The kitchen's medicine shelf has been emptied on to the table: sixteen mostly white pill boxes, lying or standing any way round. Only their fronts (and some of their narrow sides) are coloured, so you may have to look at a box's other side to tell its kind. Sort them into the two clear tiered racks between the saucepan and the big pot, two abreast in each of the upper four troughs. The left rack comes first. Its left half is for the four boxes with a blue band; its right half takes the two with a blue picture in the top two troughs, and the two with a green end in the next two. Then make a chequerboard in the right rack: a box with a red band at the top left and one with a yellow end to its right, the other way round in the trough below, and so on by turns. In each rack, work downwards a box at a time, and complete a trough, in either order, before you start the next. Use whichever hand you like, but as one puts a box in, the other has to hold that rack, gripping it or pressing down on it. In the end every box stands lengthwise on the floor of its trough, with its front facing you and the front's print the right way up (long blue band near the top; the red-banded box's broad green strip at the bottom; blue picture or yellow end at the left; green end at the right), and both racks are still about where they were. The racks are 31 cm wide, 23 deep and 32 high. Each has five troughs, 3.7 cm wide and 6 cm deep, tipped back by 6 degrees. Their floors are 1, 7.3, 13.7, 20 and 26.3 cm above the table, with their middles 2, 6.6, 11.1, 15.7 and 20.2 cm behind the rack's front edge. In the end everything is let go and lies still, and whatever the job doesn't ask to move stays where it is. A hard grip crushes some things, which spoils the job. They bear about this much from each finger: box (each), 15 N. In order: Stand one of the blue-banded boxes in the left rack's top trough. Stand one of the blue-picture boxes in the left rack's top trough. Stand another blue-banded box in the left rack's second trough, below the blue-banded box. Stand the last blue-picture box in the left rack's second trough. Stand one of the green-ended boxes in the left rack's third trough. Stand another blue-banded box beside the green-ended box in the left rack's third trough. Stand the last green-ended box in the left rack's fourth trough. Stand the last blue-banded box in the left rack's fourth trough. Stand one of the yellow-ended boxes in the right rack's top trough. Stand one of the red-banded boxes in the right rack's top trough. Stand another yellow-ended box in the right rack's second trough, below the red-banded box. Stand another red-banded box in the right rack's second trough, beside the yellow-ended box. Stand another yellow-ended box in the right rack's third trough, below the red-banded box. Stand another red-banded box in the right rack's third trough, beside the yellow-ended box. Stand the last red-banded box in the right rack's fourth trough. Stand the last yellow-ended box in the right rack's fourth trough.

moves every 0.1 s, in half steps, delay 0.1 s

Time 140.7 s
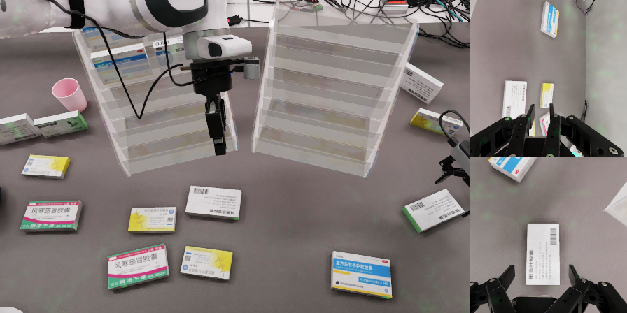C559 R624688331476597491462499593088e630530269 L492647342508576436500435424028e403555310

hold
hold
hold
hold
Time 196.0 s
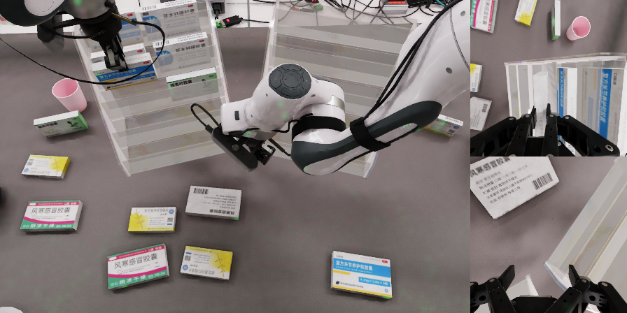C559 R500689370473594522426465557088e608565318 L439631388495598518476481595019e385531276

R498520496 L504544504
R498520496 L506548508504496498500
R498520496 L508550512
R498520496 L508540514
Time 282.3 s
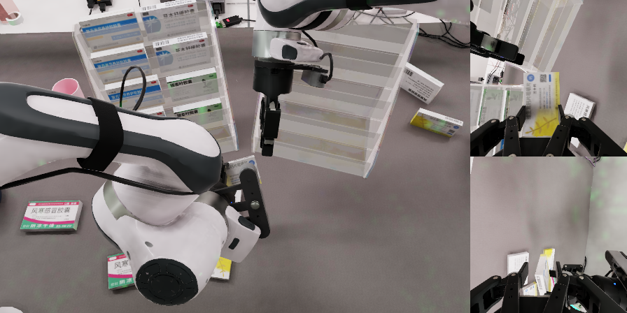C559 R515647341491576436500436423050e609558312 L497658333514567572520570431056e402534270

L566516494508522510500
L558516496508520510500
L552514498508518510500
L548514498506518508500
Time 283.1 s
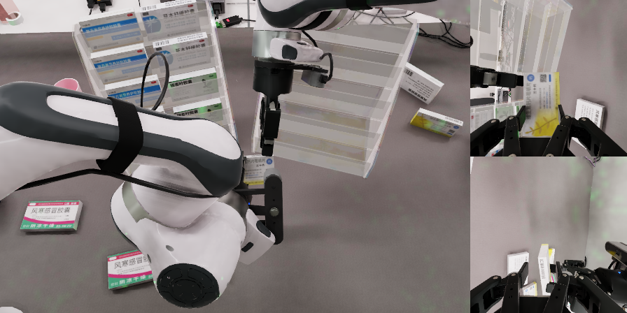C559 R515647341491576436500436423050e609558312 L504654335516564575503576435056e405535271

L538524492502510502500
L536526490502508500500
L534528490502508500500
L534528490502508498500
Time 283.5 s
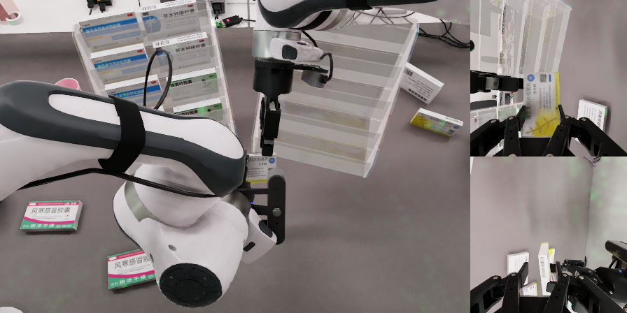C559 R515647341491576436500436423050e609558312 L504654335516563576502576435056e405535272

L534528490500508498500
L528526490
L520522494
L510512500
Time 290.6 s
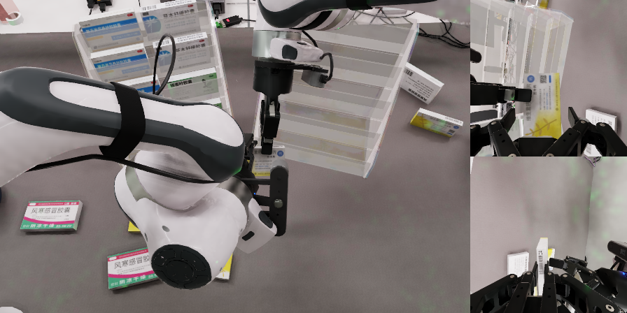C559 R515647341491576436500436423013e609558313 L510652338525562574499577436088e405535272

R524508542508502498500 L480464462498500502500
R542492558514504496500 L476468470
R556472570518504496500 L472472480
R554460562518504496500 L472480490
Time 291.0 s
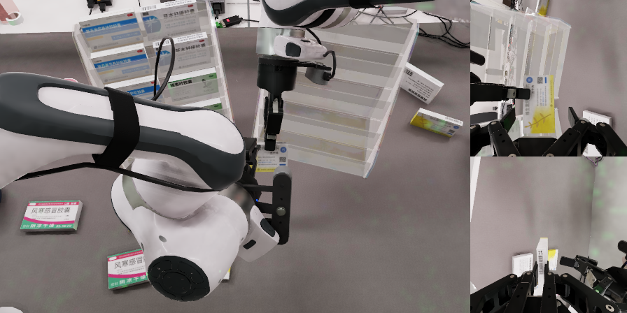C559 R518648345490578438498437422013e610557312 L511649335527562574500577436088e404535271

R560448558520502496500 L472496502494504510500
R564444552520500494500 L472508510490510516500
R572442550520500492500 L472516518486514520500
R560458534514498492500 L476512518486510514500
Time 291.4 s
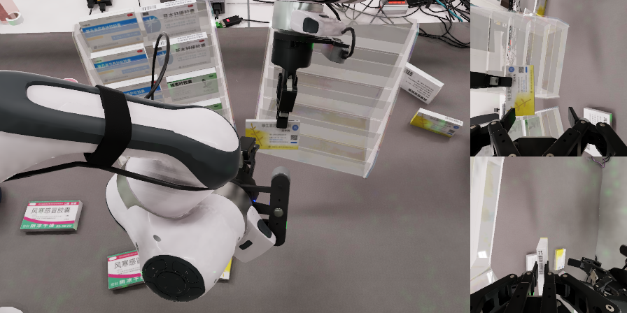C559 R525639355489584447494446416013e614552309 L509649335527564572493576436088e402534271

R562458534514500494500 L480520526486512514500
R564456538514500494500 L486526530484514514500
R572450546516500492500 L490536534482518518500
R560460534512500492500 L494532530484512514500
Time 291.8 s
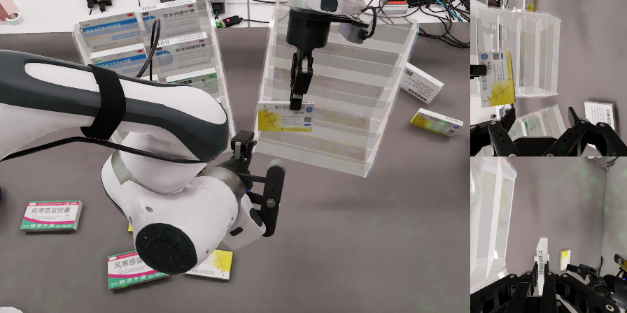C559 R532632361489587453492452413013e617548306 L507652339527569568483573433088e402535273

R562456536512500494500 L502534534484514512500
R564454540514500494500 L508536536484516512500
R572450548516500492500 L512540540482520514500
R560460536512498494500 L510532534484514510500
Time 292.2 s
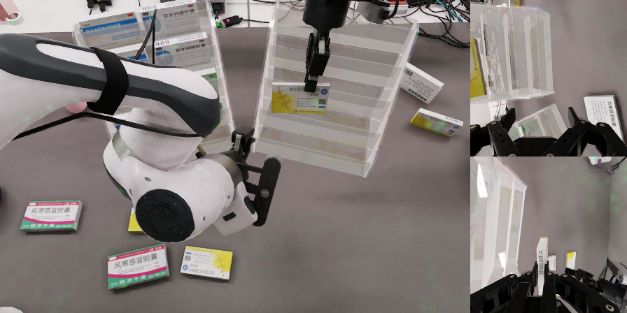C559 R539626367489591459489458410013e619545303 L506657344527574562473568432088e404536277

R560458538516500492500 L510540544482518512500
R562456542520502492500 L512546552480524514500
R570452550524504492500 L514556562478530516500
R574450554526504492500 L514562574476534516500
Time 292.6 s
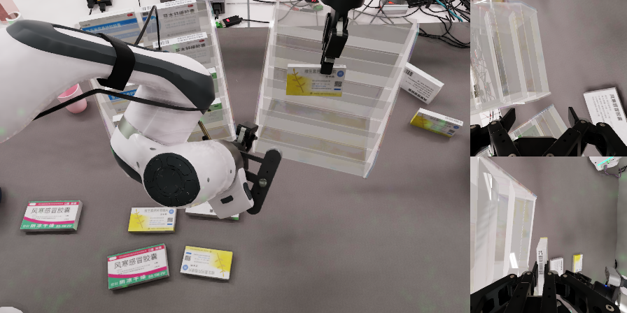C559 R547619373491594466486465407013e622542299 L506663350526580554460559430088e406540284

R576452558528506494500 L516566576476536514500
R576454558528506494500 L518568572478536512500
R578458558528506494500 L522568566478536510500
R578460558528506492500 L526568560478538508500
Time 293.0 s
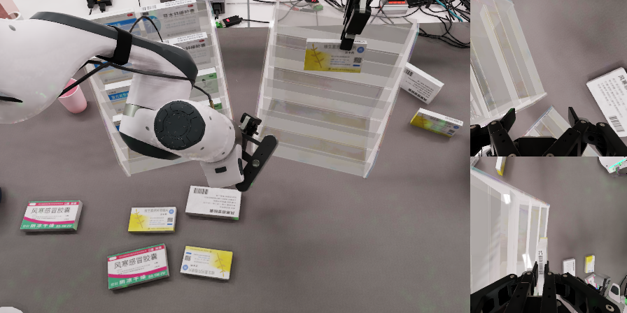C559 R555612381491597477482476405013e624539295 L505672359525587542444548433088e408545294

R578464558528506492500 L528566552478538506500
R578464558528506494500 L524564546478538506500
R578466558528504494500 L520556534482530504500
R578466558528504494500 L518546524484524502500
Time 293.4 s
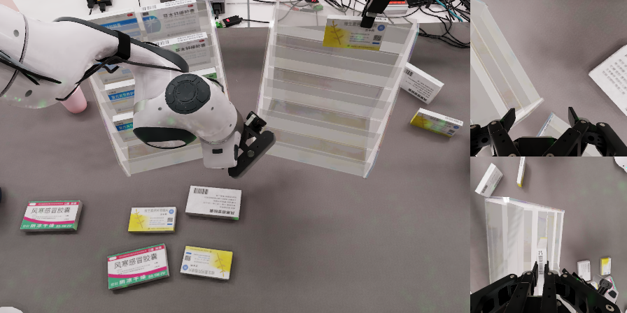C559 R566606391492599492477491403013e627536289 L506684366526593526427537443088e406555308

R560476540522504494500 L516526514488514500500
R554482536520504494500 L514508508492508498500
R550486536518502494500 L512496506
R550486536518502494500 L506488506
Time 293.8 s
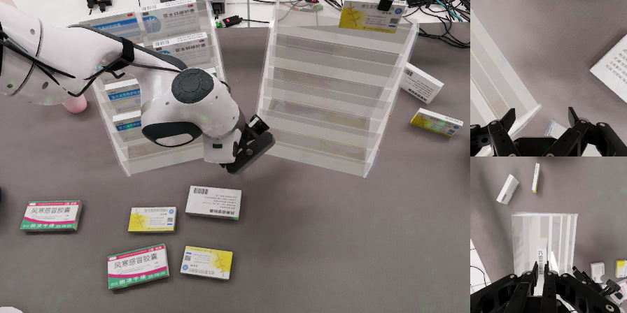C559 R573603397493600502474501403013e629534286 L508689367527594521423534446088e405561314

R544488530514502496500 L504488508
R540494526512500496500 L500490508
R536498524512500496500 L498492508
R534502522512500496500 L498496506
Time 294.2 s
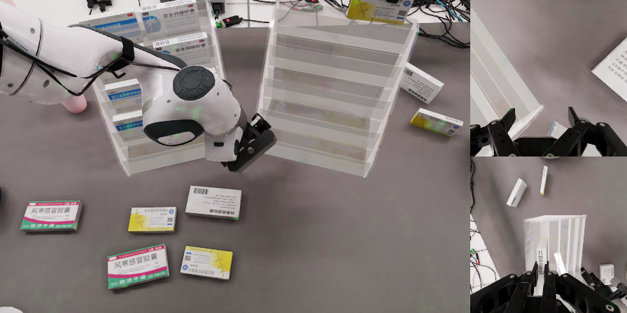C559 R578602400493599508472506404013e629534284 L509687368528594520423534446088e405561315

R532502520512500496500
R530502518510500494500
R530500516510500494500
R528500516510500494500
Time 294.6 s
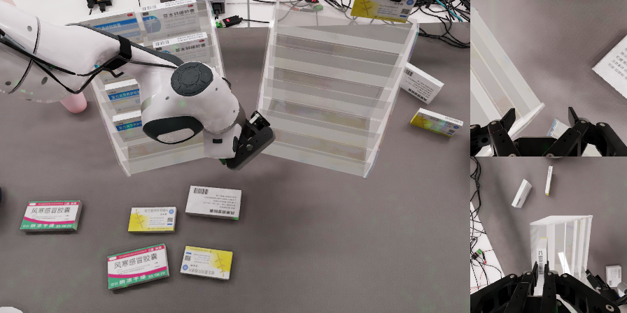C559 R580603403494599512472509405013e630533283 L508687368528594519423534446088e404561315

R526498516508500496500
R522496512506500496500
R520496508506500496500
R516494508506498496500
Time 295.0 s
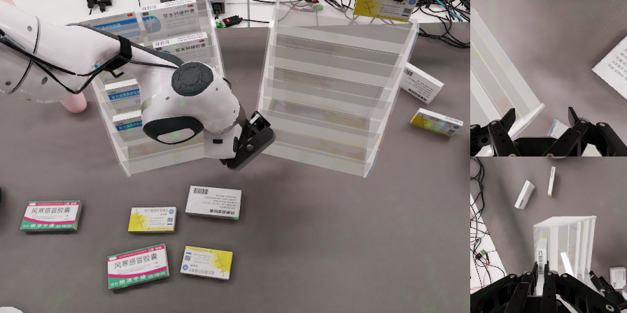C559 R581604404494599513471511405013e630533283 L508687368528594519423534446088e404561315

R516494506504498496500
R516494506504498496500
R516494506
R512496504
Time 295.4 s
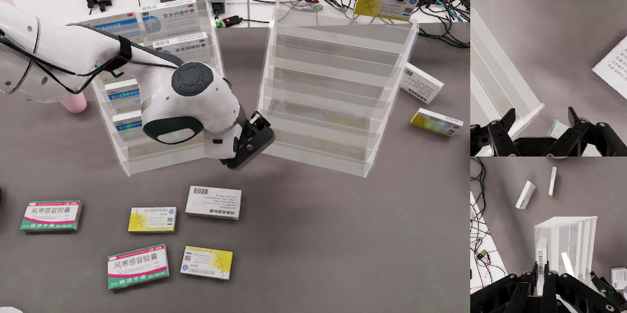C559 R582603404494599514471512405013e630533282 L508687368528594519423534446088e404561315

R508496502
hold
hold
hold
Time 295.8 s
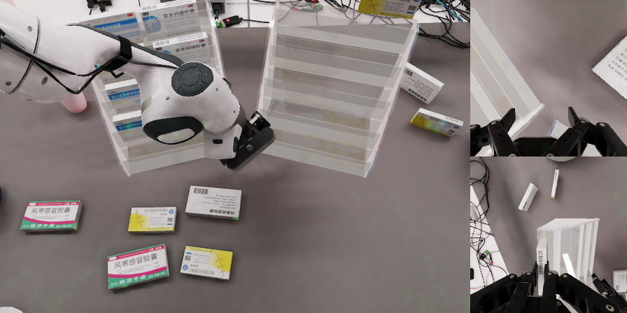C559 R583603404496599515472514405013e630533282 L508687368528594519423534446088e404561315

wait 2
L500502502
L500506504
L500510504
L500514504
L502516506
L504516506
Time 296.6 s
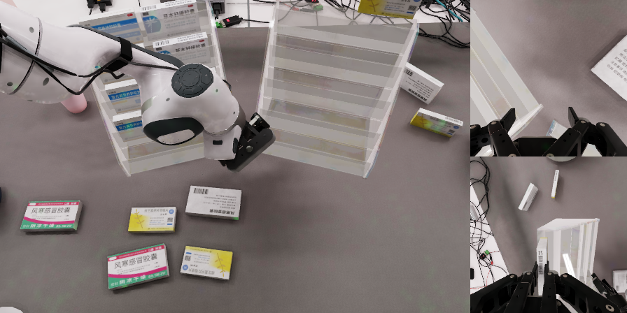C559 R583603404496599515472514405013e630533282 L508689368528594519423533445088e404562315

R500516502496502500500 L506518506
R502530504492502502500 L504520506
R502542504486502502500 L504520504
R498552506484502502500 L504520502
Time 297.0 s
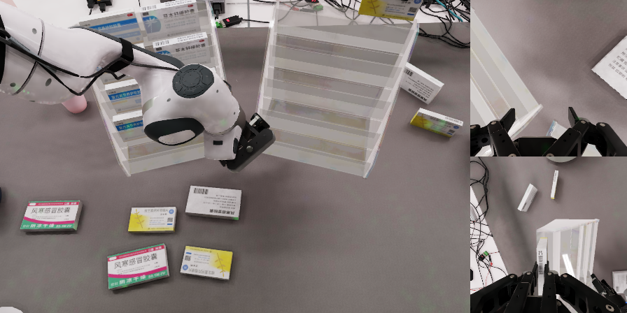C559 R584605404496599514471512405013e630533283 L508689368528594519423534445089e405562316

R494552506484502504500 L502520502
R492546504484502504500 L502520502
R492534504486502504500 L502520502
R490520504490502504500 L502520502
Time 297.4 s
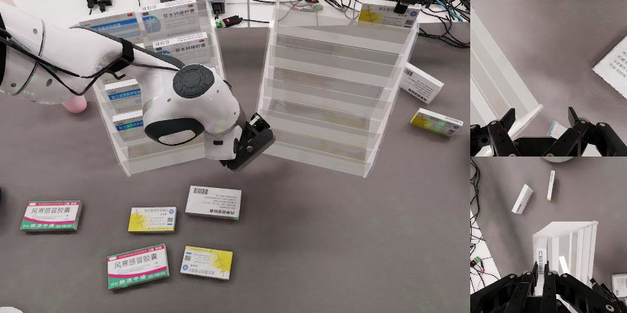C559 R585613405496600509471507405013e630534286 L508689368528594519423534445089e405562315

R488512502492502504500 L502520500
R488510504494502504500 L500520498
R488514504494502504500 L498518498
R488518504494502504500 L498518496
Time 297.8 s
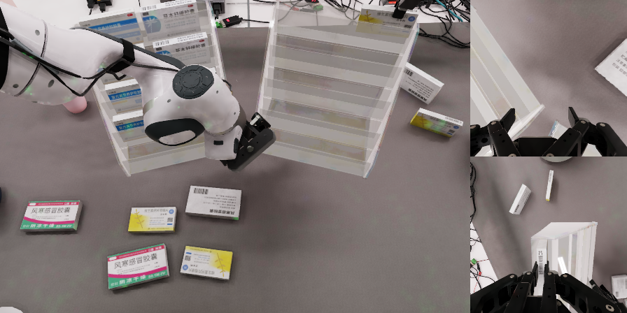C559 R585615405497600508471506405013e630535287 L509689369529594520424535446089e405563315

R488522504494502504500 L496518496
R488518504496502504500 L496518496
R488512504496502504500 L496518496
R488508504 L496518496
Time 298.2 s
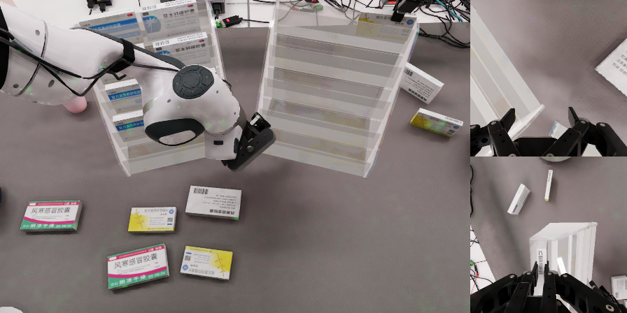C559 R585617405497600506471505404013e630535288 L509689369529594520424535446089e405563315

R488506504 L496518496
R488506504 L496518496
R488506504 L496518496
R488504504 L496518496
R488502504 L496518496
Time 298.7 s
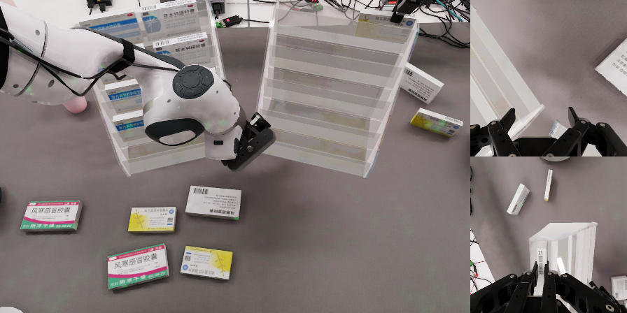C559 R585617405497600506471505404013e630535289 L509689369529594520424535446089e405563315

R488498504 L496518496
R490496504 L496518496
R492496502 L496518496
R496496500 L496518496
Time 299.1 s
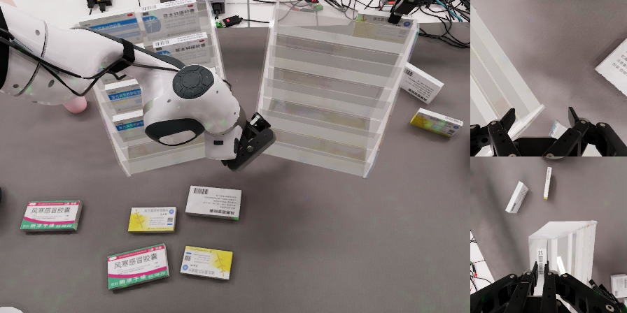C559 R584618405495600506470504405013e630536289 L509689369529594520424535446089e405563315

L496518496
L496518496
L496518496
L496518496
L496518496
L496518496
L496518496
L496518496
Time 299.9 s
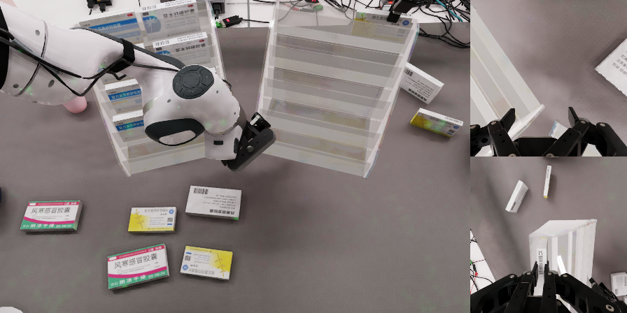C559 R584617405495600505470504405013e630536290 L509689369529594520424535446089e405563315

L496518496
L496518496
L496518496
R500500500500500500507 L496518496
R500500500500500500507 L496518496
R500500500500500500507 L496518496
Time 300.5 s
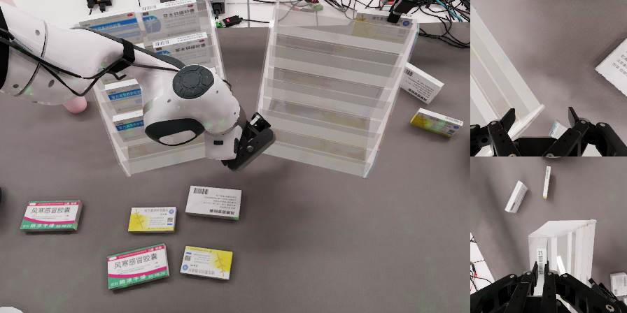C559 R584617405495600505470503405020e630536290 L509689369529594520424535446089e405563315

L496518496
L496518496
L496518496
L496518496
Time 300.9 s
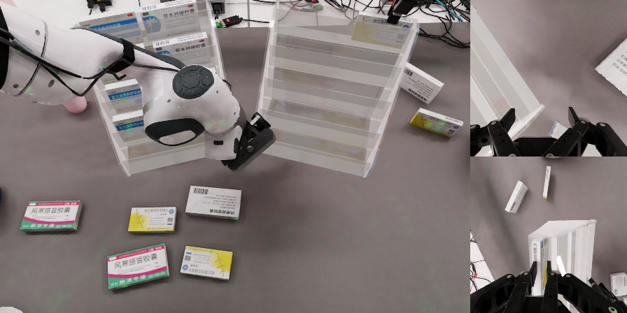C559 R584617405495600505470503405020e630536289 L509689369529594520424535446089e405563315

L496518496
L496518496
L496518496
L496518496
L496518496
R494472492498498500500 L496518496
R488444482496498502500 L496518496
R488440482 L496518496
R472458470492496502500 L496518496
R458484454488494500500 L496518496
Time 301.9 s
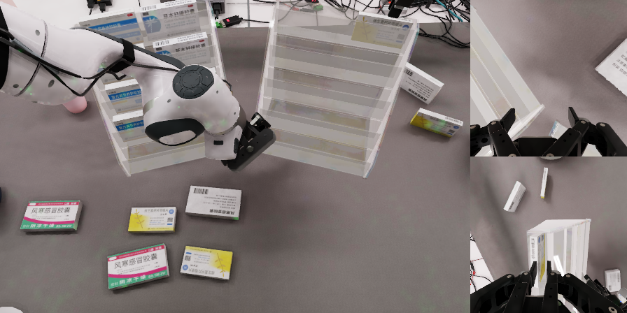C559 R582611403494600502471500404020e630536289 L509689369529594520424535446089e405563315

R444510444484492500500 L496518496
R438522442484492500500 L496518496
R436532444482492502500 L496518496
R438536448482494502500 L496518496
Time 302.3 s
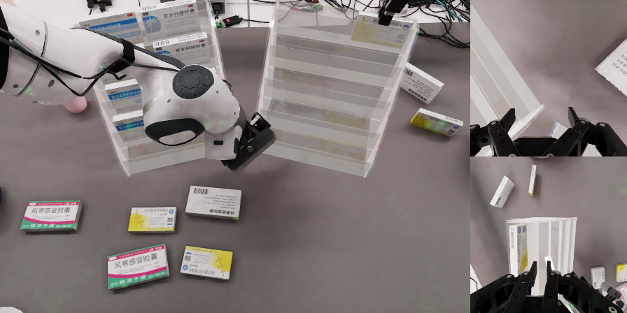C559 R572612393494600493475492404020e628536289 L509689369529594520424535446089e405563315

R448536456484494502500 L494490496498496502500
R454532462486496502500 L490460496496492500500
R460528466486496502500 L486430494494488500500
R472520478490498502500 L484428494494488500500
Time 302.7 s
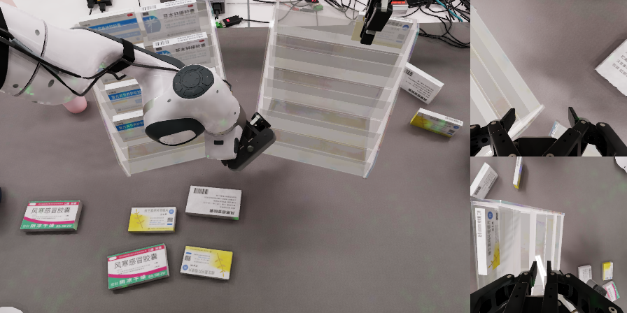C559 R564617386493599485478483404020e626537291 L509688368529594518425534444089e404562315

R470520478490496502500 L460416494492484500500
R464522474490496502500 L436412488490478500500
R462522472488496502500 L422418480490476500500
R452528464486496502500 L404426472486472500500
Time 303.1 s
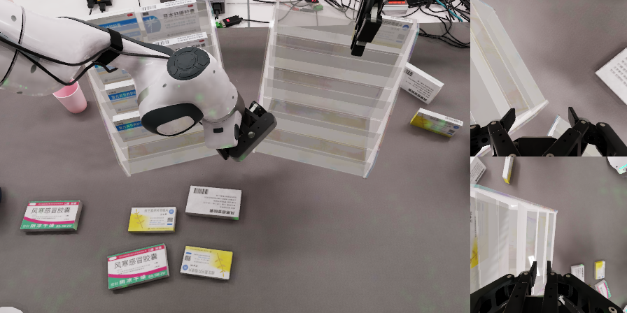C559 R560620381493597479481478404020e625538293 L507679370530594516431533435089e399557314

R446534458484494502500 L392434466484466500500
R440538454482494502500 L384444462482462502500
R438540452482494502500 L380450462482460502500
R436540452482494504500 L378458460482458502500
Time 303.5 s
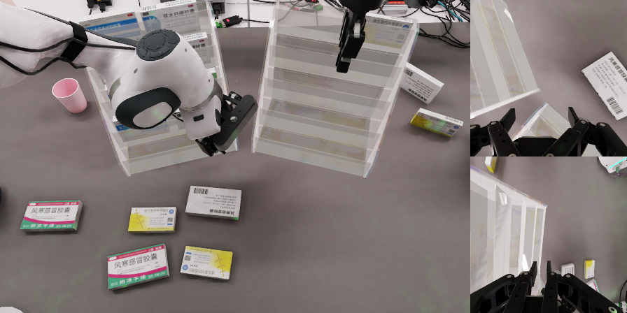C559 R551625373493595470484469406020e623540296 L495673367530595512444528422089e391550309

R436540452482494504500 L378464460482458504500
R438538452480494504500 L376470460482458504500
R438538452480494504500 L376474462482458506500
R438538452480494504500 L376476462484458506500
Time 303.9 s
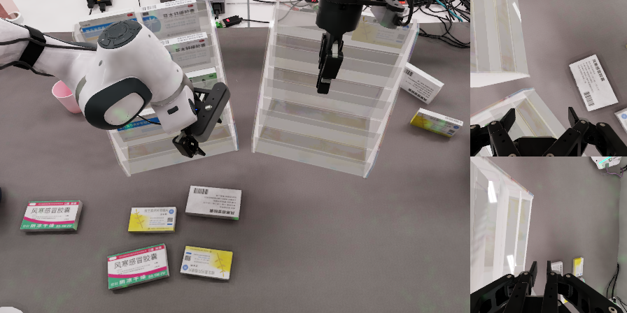C559 R542631364492591460488460409020e620543299 L481670364531595506462518409089e383543303

R436540452482494504500 L376480464484458508500
R436540452482494504500 L374482464484458510500
R436540452480494504500 L372484464484460510500
R436538450480494504500 L372486468486462512500
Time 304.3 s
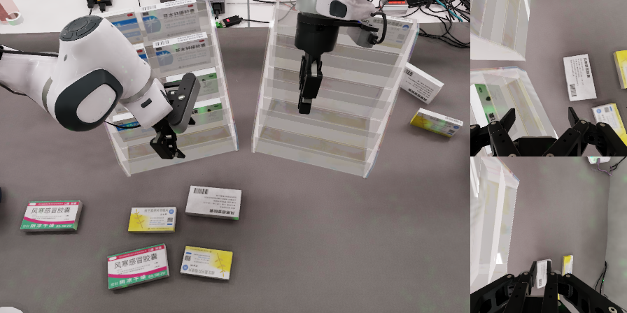C559 R532636356492587451493451413020e616547303 L468667361532595501484507402089e377538295

R436538452480496504500 L370490470486462514500e536450374
R436540452480496504500 L368496470492472516500e568454360
R436540452480496504500 L368498472498484518500
R436540452480494504500 L366496474504492520500
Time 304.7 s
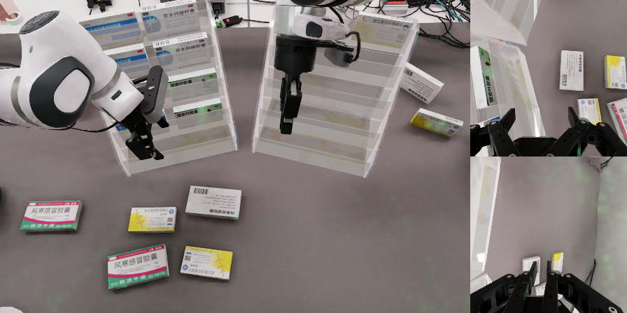C559 R524641349491582443496443418020e612551307 L456665358534594497498498400089e377533285

R434538450482494504500 L364494476506496520500
R452528468486496504500 L364494480508498520500
R472516484492500502500 L362494482508498518500
R488504498 L368492482506498514500
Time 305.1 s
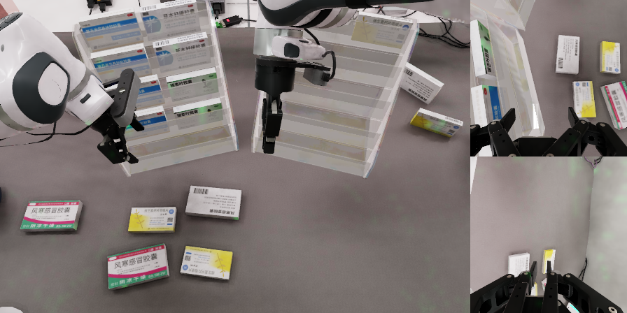C559 R515647341492576436501436423020e608557311 L439664356531595498500498400089e388530270

R498496504 L374490480504498512500
R500494504 L380490478504498510500
L384488478504498508500
L386488476502498508500
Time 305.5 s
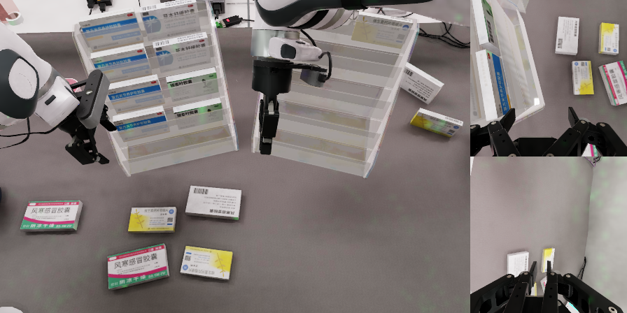C559 R515647341491576436500435424020e607558312 L425664356529596499500499400089e391530263

L386488474502498508500
L388488474502498508500
L386490472502498506500
L386494468502498506500
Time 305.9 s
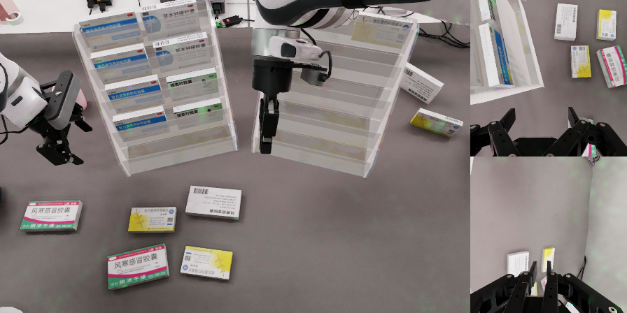C559 R515647341491576436500435424020e608558312 L411663355529596499500499400089e392530259

L384500464502498508500
L386508458502500508500
L388514452500500508500
L394524444500500508500
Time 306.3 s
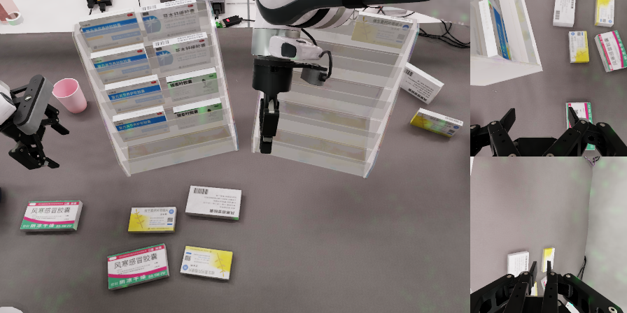C559 R515647342491576436500435424020e608558312 L396664352529596501500501400089e391530258

L398530438500500508500
L408540432500500508500
L414548430500498508500
L428556428502498508500
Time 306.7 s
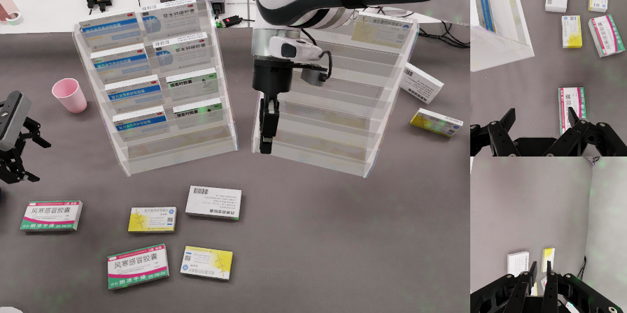C559 R515647342491576435500435424020e608558312 L386669346529596499500500400089e390529258

L438564428502498508500
L454566432
L464562438
L474554446
